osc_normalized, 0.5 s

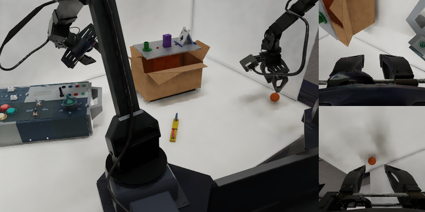R 278 -327 74, -1 -24 -97, 96 -28 6, 58. L 511 262 188, 52 -56 -65, -4 74 -67, 29. Camera -395 415 586, 76 -33 -56, -39 -92 0

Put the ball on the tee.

[-0.028, -0.065, -0.031, -0.004, 0.031, 0.005, -0.76, 0.000, 0.000, 0.000, 0.000, 0.000, 0.000, 0.16]
